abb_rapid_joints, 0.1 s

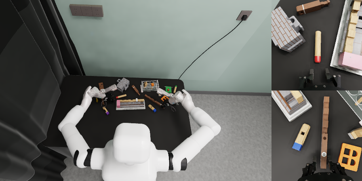R joints 89 51 -113 -73 54 26 41, 523 -260 57, 23 38 -90, 88 -48 2, 29. L joints -61 38 72 -57 -26 19 -49, 577 188 35, 30 -51 -80, -91 -40 -8, 30. Camera -137 -11 1309, 53 0 -85, 3 -100 3
T_ROB_R: MoveAbsJ [88.6,51.2,-112.7,-73.2,54.3,26.1,40.5], vmax, fine, tool0;
T_ROB_R: g_MoveTo 29.3;
T_ROB_L: MoveAbsJ [-61.2,38.1,71.8,-57.1,-26.2,19.1,-49.2], vmax, fine, tool0;
T_ROB_L: g_MoveTo 30.4;

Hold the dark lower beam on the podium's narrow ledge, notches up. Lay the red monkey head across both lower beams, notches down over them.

T_ROB_R: MoveAbsJ [87.0,55.3,-111.9,-74.6,56.3,24.2,38.6], vmax, fine, tool0;
T_ROB_R: g_MoveTo 30.0;
T_ROB_L: MoveAbsJ [-65.3,33.5,74.3,-51.8,-23.8,21.1,-53.4], vmax, fine, tool0;
T_ROB_L: g_MoveTo 31.6;
